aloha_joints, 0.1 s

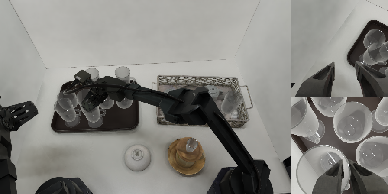R joints 52 48 -29 0 43 0, 386 222 126, 27 40 -88, 80 -60 -3, 5. L joints 29 -47 56 0 35 -2, 232 424 292, 61 36 -71, 51 -86 0, 30. Camera -105 34 832, 58 -4 -81, -7 -100 0
[0.509, -0.817, 0.980, -0.007, 0.615, -0.034, 0.45, 0.901, 0.832, -0.504, 0.002, 0.752, 0.007, 0.07]

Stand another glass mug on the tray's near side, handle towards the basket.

[0.509, -0.817, 0.980, -0.007, 0.615, -0.034, 0.46, 0.903, 0.830, -0.510, -0.004, 0.757, 0.011, 0.00]
